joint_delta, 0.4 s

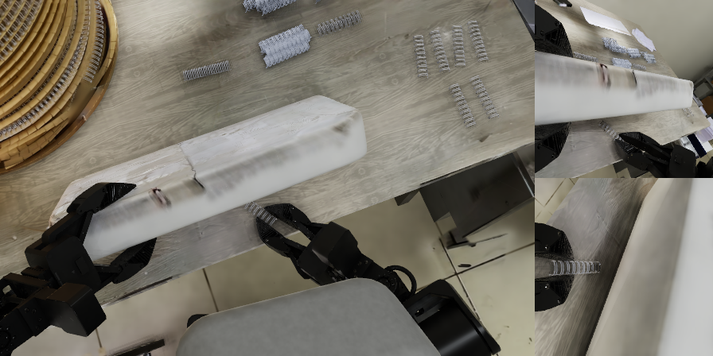R joints 21 -21 29 -145 6 48 23, 319 43 10, 55 70 -46, 79 -61 0, 17. L joints 70 40 52 -163 6 14 -36, 302 209 149, 65 -54 -53, -74 -29 -61, 72. Camera 143 4 869, 27 4 -96, 1 -100 -4

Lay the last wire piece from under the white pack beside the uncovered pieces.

R499492458476482522527492 L500500500500500500500473
